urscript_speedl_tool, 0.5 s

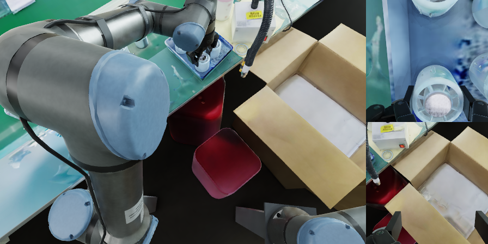R 403 338 269, 6 88 48, 99 -1 -11, 87. L 35 705 520, 0 100 0, 76 0 65, 57. Camera 763, -5 94 34, 100 6 0

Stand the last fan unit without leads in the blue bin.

speedl(in_tool([0.000, 0.000, 0.000, 0.00, 0.00, 0.00]), a=5) # right
rq_move(0) # right
speedl(in_tool([-0.001, 0.000, -0.023, 0.00, 0.00, -0.02]), a=5) # left
rq_move(44) # left
